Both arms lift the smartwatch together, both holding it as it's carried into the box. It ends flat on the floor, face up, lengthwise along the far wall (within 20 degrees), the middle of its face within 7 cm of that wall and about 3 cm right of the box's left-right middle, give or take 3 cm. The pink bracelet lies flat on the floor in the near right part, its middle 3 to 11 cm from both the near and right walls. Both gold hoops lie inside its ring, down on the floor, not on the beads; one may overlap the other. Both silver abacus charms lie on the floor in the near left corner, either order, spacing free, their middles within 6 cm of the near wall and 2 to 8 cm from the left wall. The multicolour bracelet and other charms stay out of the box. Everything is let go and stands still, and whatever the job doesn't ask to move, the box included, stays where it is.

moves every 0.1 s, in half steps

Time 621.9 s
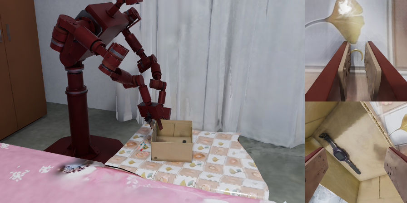C520 R509688656531595500430522568057e453587601 L510726732485590459406500534012e500629824

L499500496
L499500496
L498500494
L499500496
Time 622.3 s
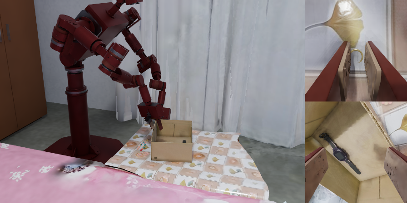C520 R509688656531595500430522568057e453587601 L509726731485590459406500534012e500629823

L499500496
L499502496
L499500496
L499500496
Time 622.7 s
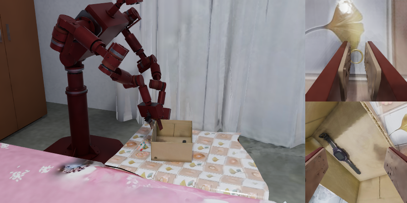C520 R509688656531595500430522568057e453587601 L509726730485590459406500534012e500629822

L499500496
L499500496
hold
hold
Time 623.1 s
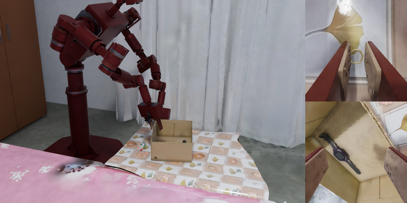C520 R509688656531595500430522568057e453587601 L509726730485590459406500534012e500629822

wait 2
L507482519
L513464538
L509478526
L505496507
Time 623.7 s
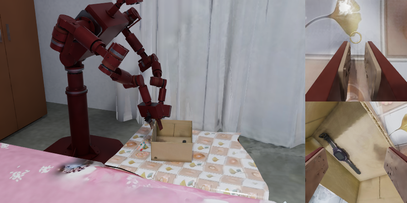C520 R509688656531595500430522568057e453587601 L510722735485590460406500534012e502629828

hold
hold
hold
L500500500500500500519
L500500500500500500519
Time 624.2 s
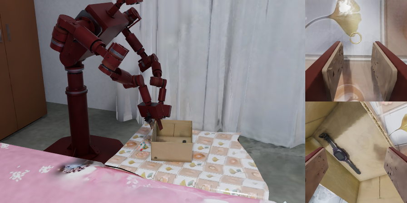C520 R509688656531595500430522568057e453587601 L510722735485590460406500534028e502629828

L500500500500500500505
hold
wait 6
L500484494506492500500
L497466486514484497500
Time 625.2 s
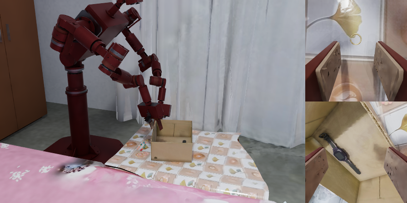C520 R509688656531595500430522568057e453587601 L510720734487592462404498530031e502629826

L497468486518480496500
L499478490520476495500
L500488494512488498500
L499496498
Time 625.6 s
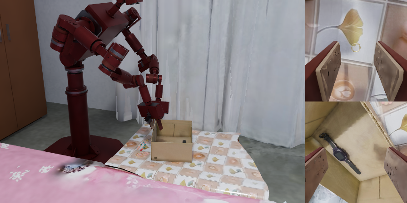C520 R509688656531595500430522568057e453587601 L509715731492595470402498519031e501628821

hold
hold
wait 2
L500512494506494498500e491502480
L499536479516480497500e471504436
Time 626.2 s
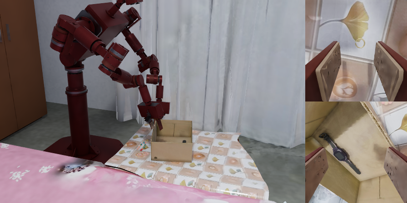C520 R509688656531595500430522568057e453587601 L511717732494596472401498516031e501628820

L494548470522472496500e456500407
L489534476518480496500e462498422
L493510487508492497500e482498466
hold
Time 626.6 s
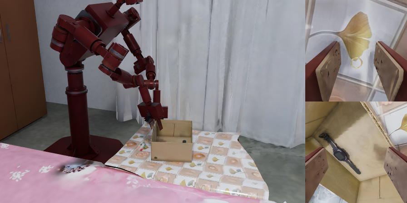C520 R509688656531595500430522568057e453587601 L509722726499598482400500502031e494628805

hold
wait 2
L499504503
L500506506
L500504506
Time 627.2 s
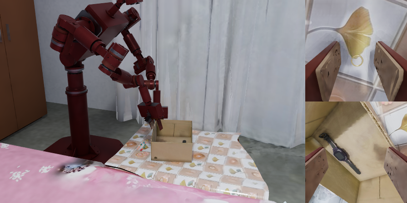C520 R509688656531595500430522568057e453587601 L509723727500598483400500501031e494628806

L499502504
L499504504
L499504504
L499504504
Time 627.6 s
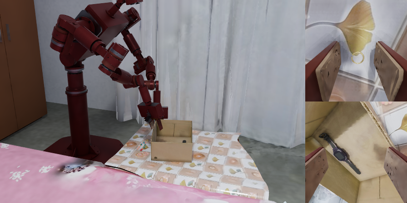C520 R509688656531595500430522568057e453587601 L509724728500599483400500501031e494629807

L499504504e510496505
L501504504e512494504
hold
L500502500
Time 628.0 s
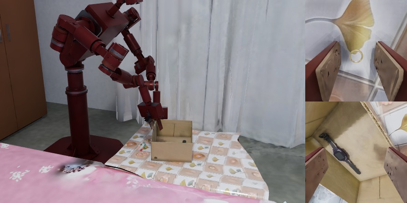C520 R509688656531595500430522568057e453587601 L509725729499599483400500501031e495628807

L500504500
L500504500
L500504500
L500504500
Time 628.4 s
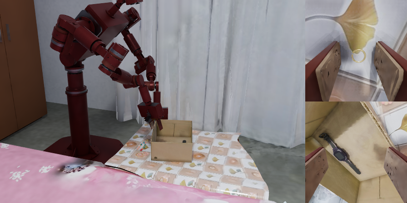C520 R509688656531595500430522568057e453587601 L509726729500599483400500501031e495628807

L500504500
L500504500
L498504501
L500504500
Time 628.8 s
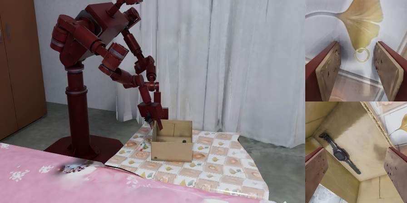C520 R509688656531595500430522568057e453587601 L510727730500599483400500501031e495628807

L500502500e508494499
Le509494501
hold
hold
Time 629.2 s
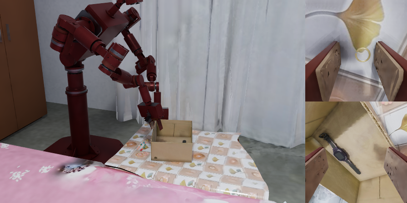C520 R509688656531595500430522568057e453587601 L510727730500599483400500501031e496628807

hold
L499500498498500501493
L499500498498500501493
L499500498500500500487
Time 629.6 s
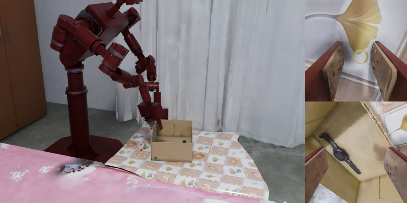C520 R509688656531595500430522568057e453587601 L510727729500598482400500501022e496628807

L498500501500500500487
L500500500500500500490
L500500500500500500495
hold
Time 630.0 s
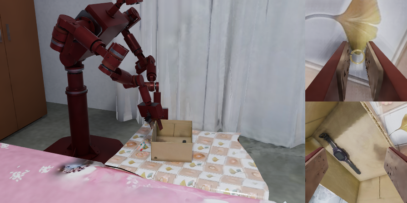C520 R509688656531595500430522568057e453587601 L510727729500598483400500501014e497628807

hold
hold
L501478504500500500505
L501456508
L483448493497500499500
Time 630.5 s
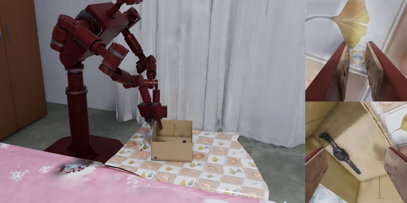C520 R509688656531595500430522568057e453587601 L508721730499598483400500502014e498628809

L465446479495500498500
L451450469
L447454464496502499500
L446456462
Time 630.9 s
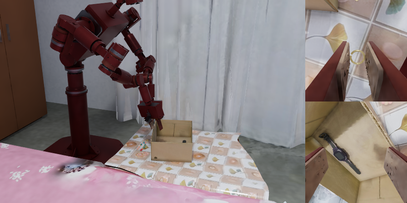C520 R509688656531595500430522568057e453587601 L500712724501598480400501501014e497628809

L445456464497500499500
L467474478
L491494493
hold
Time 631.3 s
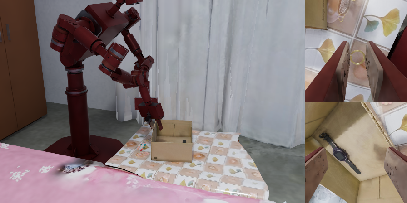C520 R509688656531595500430522568057e453587601 L493705718501597478400501501014e495628806

hold
hold
L494510496e493504498
L481534481497498499500e474508486
L463562469e452512473
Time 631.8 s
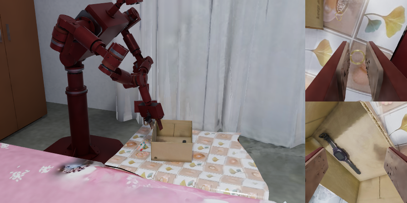C520 R509688656531595500430522568057e453587601 L491711717502597478400502500014e491629804

L450574461496500499500e435512462
L448572461493502498500e433510462
L453558470495502498500e442506470
L468534482e461502480
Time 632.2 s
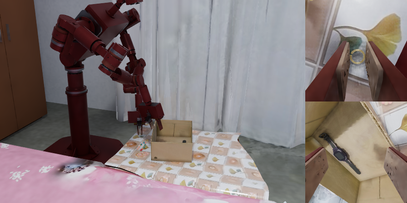C520 R509688656531595500430522568057e453587601 L482725710503597475400503501014e480631797

L487512492e485502493
hold
hold
hold
hold
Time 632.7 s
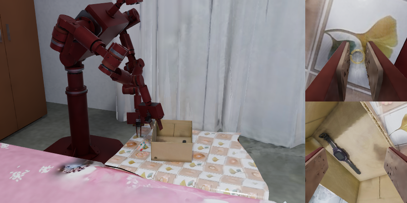C520 R509688656531595500430522568057e453587601 L481726710503597474400503500014e478631796

L500500500499500498514
L500500500499500498513
hold
hold
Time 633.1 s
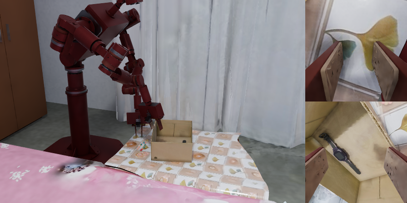C520 R509688656531595500430522568057e453587601 L481726710504597474400504501027e478631796

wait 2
L499474509
L497446516
L501428533
L502418548
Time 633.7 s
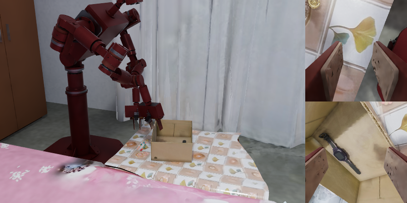C520 R509688656531595500430522568057e453587601 L478713714503596474400504502027e482633804

L506424566e544508569
L508434576e540508575
L511440583
L509442584
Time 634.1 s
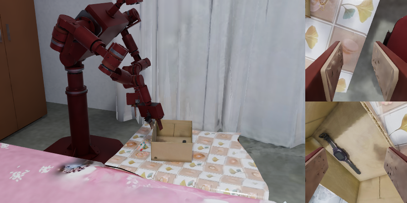C520 R509688656531595500430522568057e453587601 L480698729503596474400504502027e489634819

L508444587
L507444585
L508444587
L507442585
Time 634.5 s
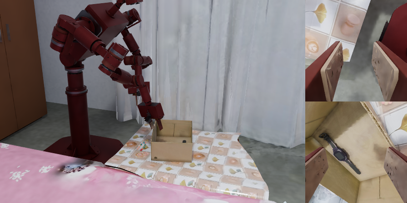C520 R509688656531595500430522568057e453587601 L481686747504596474400504502027e492634834

L507442585
L509442584
L505468549e486502539
L501494515e483506512
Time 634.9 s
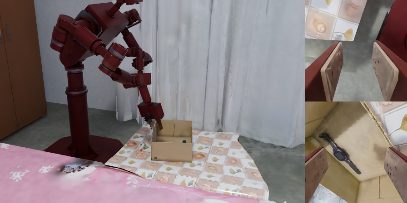C520 R509688656531595500430522568057e453587601 L483677761504597474400504502027e492634845

L498500501
hold
hold
R491496499501510504500
R484490497505522507500
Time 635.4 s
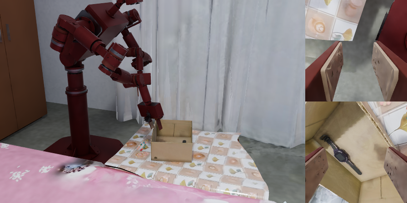C520 R508688656529596499434521572057e452587601 L483677761504597474400504502027e491634845

R471480496505522509500
R459472493505518507500
R448464491504520505500
R441460489505522507500
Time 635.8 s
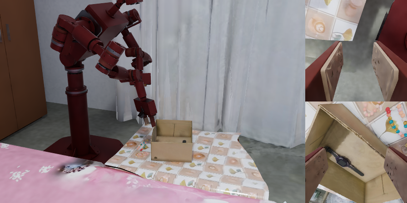C520 R498681655524597499445515582057e450585597 L483677761504597474400504502027e491634845

R440460487505520507500
R440460487505520507500
R466476493503512503500
R493494498
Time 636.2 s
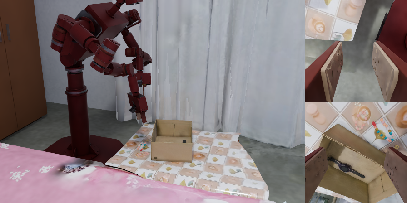C520 R488675653520598499454510588057e446581592 L483677761504597474400504502027e491634845

hold
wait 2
R504510501e503506503
R511536502501508504500e505522513
R517570507505516507500e504544524
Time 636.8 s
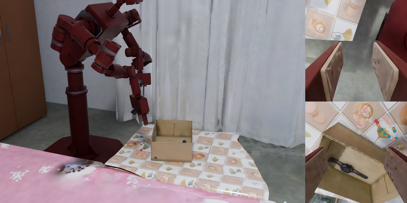C520 R491678653520598498456510589057e446583593 L483677761504597474400504502027e491634845

R516602509507520508500e501560532
R511622507507522508500e497570539
R503628503507524508500e492574543
R494624502505524507500e488572545
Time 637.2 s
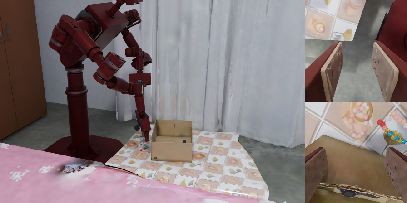C520 R493705653513599501474503596057e446598602 L483677761504597474400504502027e491634845

R487612500505520507500e488564543
R483588500502514506500e487550534
R487554498501510504500e491530522
R492520503e496512508
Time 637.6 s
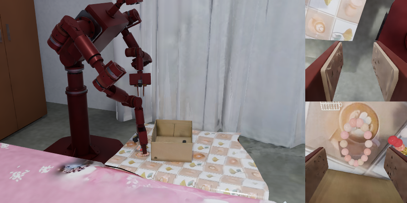C520 R491721653510599501483500599057e444608608 L483677761504597474400504502027e491634845

hold
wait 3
R500502500
R499506498498500501500
R499506498
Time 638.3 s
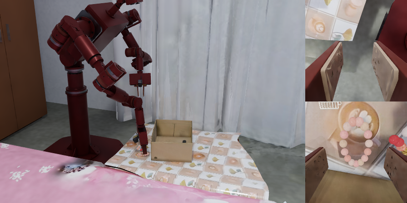C520 R491721653510599501484501599057e444608608 L483677761504597474400504502027e491634845

R497504499499500503500
R497504499
R500504500
R497506499499498503500
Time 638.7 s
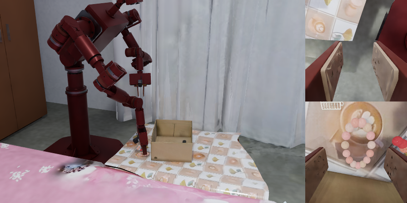C520 R491722653509600500483501599057e444608609 L483677761504597474400504502027e491634845

R497506499
R498504501
R498504501
R500504500
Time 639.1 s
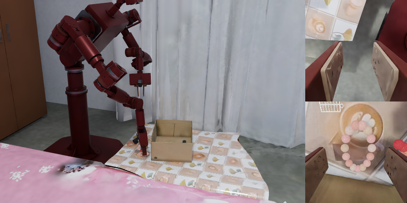C520 R491723652508600500483502599057e444609610 L483677761504597474400504502027e491634845

R500506500
R500506500
R500506500
R500506500
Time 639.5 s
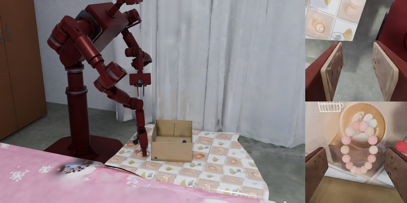C520 R491724652508600500483502599057e444609611 L483677761504597474400504502027e491634845

R500504500
R501502502
R501504504
R501504504
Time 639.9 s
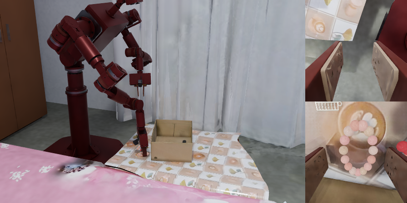C520 R491725653508600500483502599057e444610611 L483677761504597474400504502027e491634845

R501504504
hold
R500504500
R500504500
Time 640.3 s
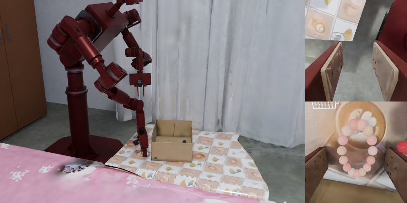C520 R491726653508600500483502599057e445610612 L483677761504597474400504502027e491634845

R500504500
hold
hold
hold
hold
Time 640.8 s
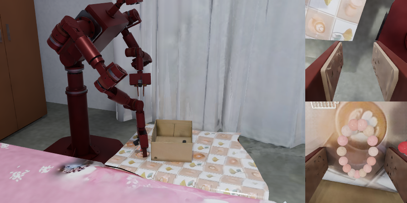C520 R491726653508600500483502599057e445611612 L483677761504597474400504502027e491634845

R500500500498500501493
R500500500498500501493
R500500500500500500487
R500500500500500500487
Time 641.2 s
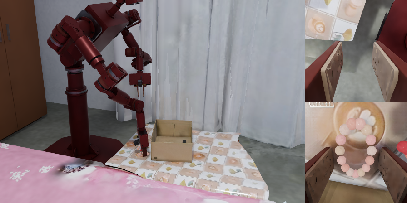C520 R491726653508600499483502598043e445611613 L483677761504597474400504502027e491634845

R500502500500500500487
R500500500500500500487
R499500498500500500487
R500500500500500500493
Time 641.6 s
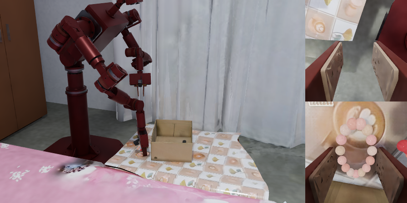C520 R492726653508600500483502599038e445610612 L483677761504597474400504502027e491634845

R500500500500500500493
R500476500500500500493
R500452500
R501428497
